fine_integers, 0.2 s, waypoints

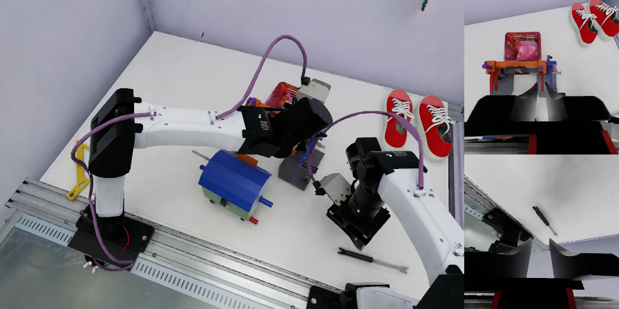R 148 -279 102, -7 -6 -100, 88 -47 -4, 40. L 336 -77 182, 85 -19 -49, -21 -98 1, 16. Camera -153 -67 800, 50 17 -85, 33 -94 1
14785,-27888,10156,26767,16092,-1477,3980,33622,-7664,18215,25980,-2777,15273,1574

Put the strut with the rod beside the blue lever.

14460,-29728,8522,23882,18413,-2124,4026,33670,-7600,18249,25994,-2815,15297,1466
